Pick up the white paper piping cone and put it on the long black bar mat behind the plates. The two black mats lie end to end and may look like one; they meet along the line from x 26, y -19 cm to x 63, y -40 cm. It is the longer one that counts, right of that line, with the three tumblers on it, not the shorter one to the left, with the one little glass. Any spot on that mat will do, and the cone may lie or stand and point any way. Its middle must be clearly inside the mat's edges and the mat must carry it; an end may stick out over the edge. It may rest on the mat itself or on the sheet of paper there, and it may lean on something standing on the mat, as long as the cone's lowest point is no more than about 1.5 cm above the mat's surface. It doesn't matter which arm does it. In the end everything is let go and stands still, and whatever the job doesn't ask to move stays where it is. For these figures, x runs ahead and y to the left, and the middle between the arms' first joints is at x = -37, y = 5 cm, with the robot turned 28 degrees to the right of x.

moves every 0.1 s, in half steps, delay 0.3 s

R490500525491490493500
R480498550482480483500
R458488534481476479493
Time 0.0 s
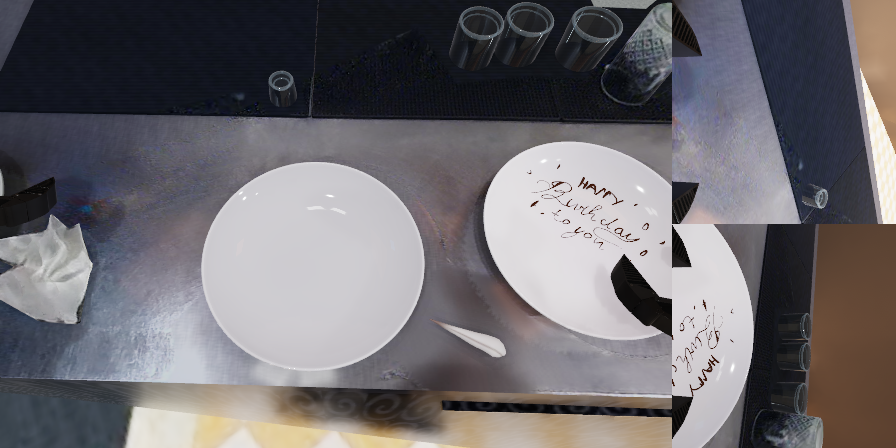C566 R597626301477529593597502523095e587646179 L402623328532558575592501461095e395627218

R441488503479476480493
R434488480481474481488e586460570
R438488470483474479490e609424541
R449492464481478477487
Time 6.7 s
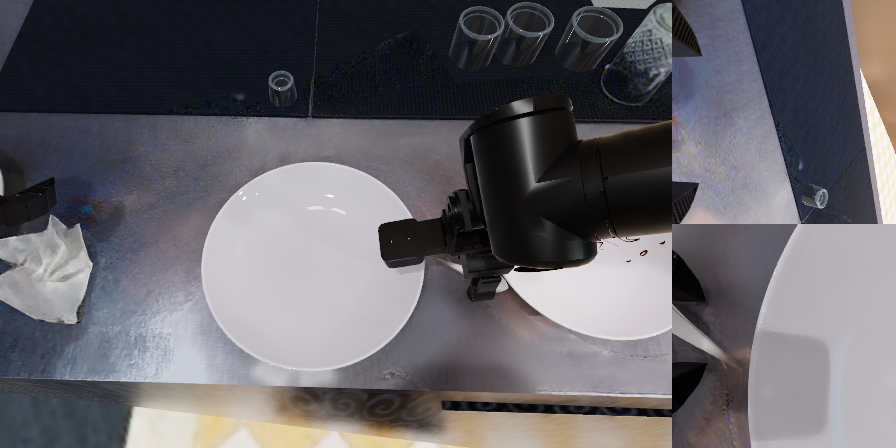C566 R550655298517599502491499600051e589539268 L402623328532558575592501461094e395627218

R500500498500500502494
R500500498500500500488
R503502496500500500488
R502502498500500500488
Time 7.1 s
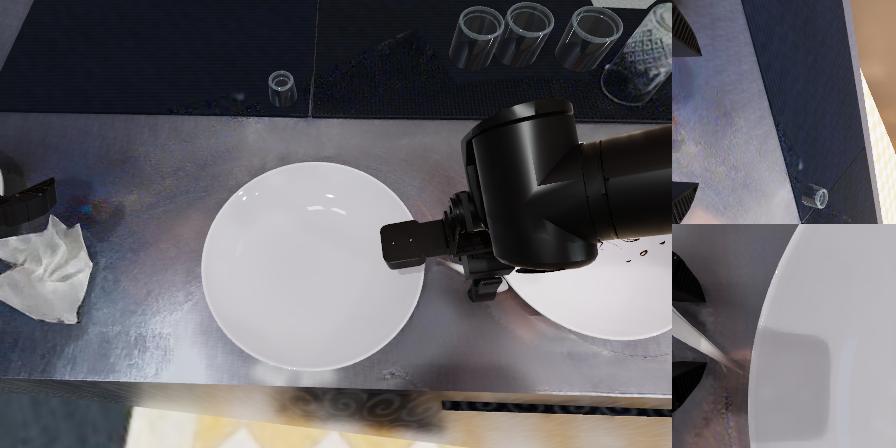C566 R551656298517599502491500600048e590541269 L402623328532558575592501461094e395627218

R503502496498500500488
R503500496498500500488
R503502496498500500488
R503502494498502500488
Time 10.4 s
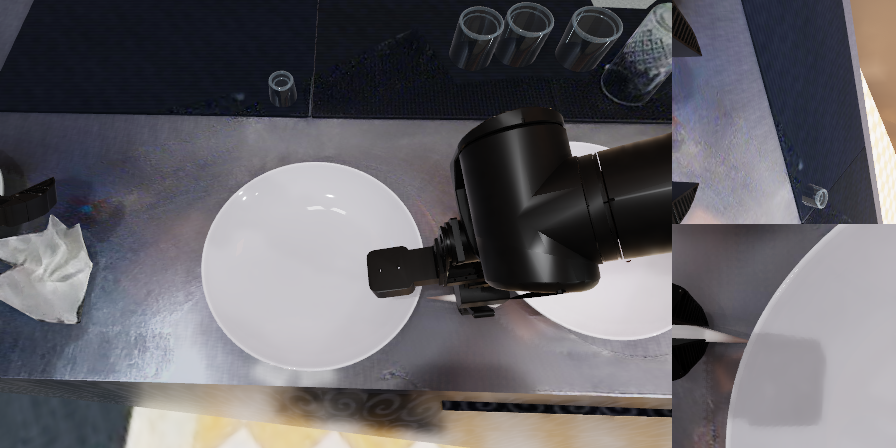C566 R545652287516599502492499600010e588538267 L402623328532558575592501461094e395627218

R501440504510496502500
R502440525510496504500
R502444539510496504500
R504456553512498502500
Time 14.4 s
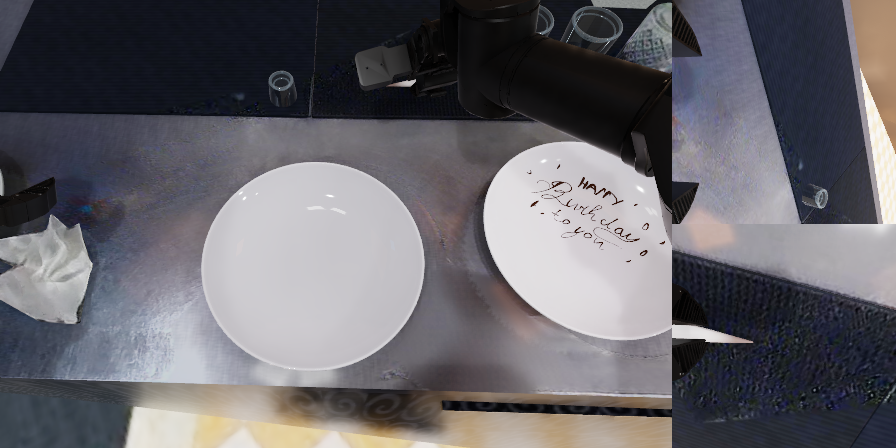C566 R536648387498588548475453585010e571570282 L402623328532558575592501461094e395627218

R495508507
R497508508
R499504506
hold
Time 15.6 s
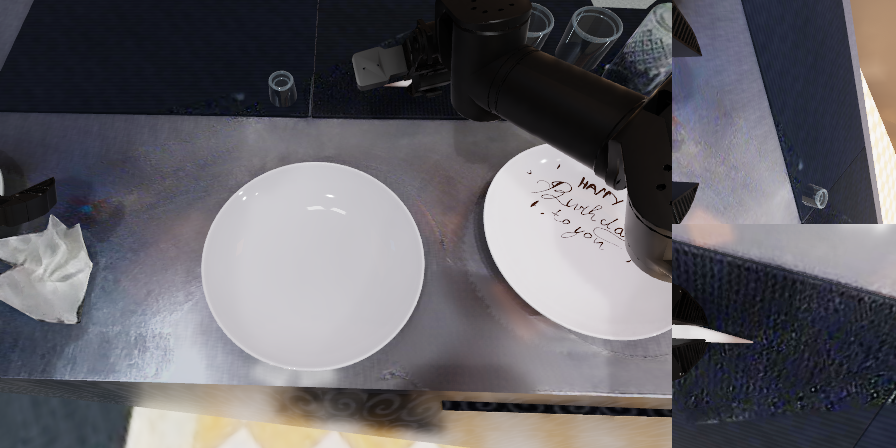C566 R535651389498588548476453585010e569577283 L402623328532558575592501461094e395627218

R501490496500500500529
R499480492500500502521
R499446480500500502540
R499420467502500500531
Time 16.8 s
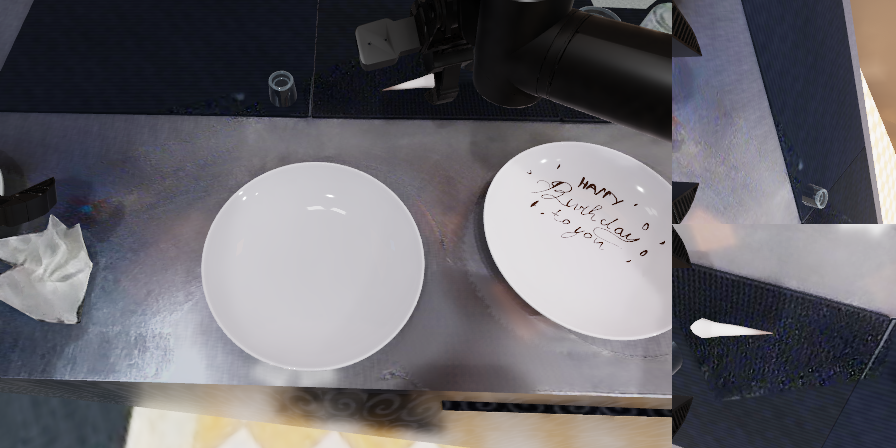C566 R535632379497588548476453585094e582562279 L402623328532558575592501461094e395627218

hold
hold
hold
hold
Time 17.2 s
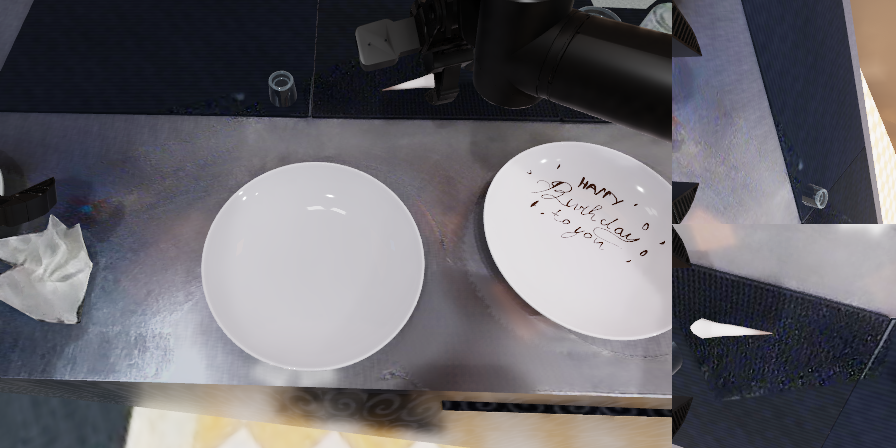C566 R535632379497588548476453585095e582562279 L402623328532558575592501461094e395627218

hold
hold
hold
hold
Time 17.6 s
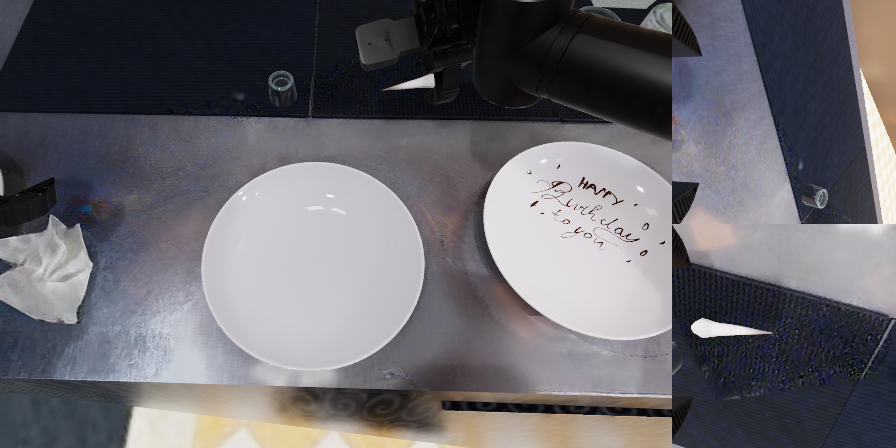C566 R535631379497588548476453585095e582562279 L402623328532558575592501461094e395627218

hold
hold
hold
hold
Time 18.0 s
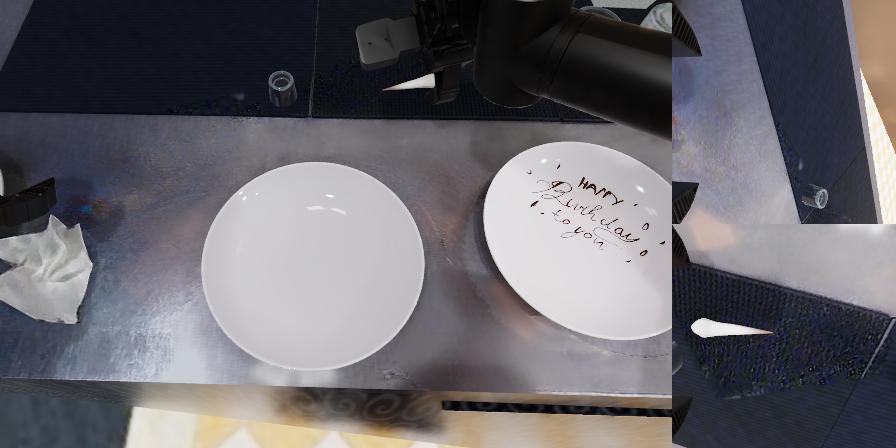C566 R535631379497588548476453585095e582562279 L402623328532558575592501461094e395627218

done
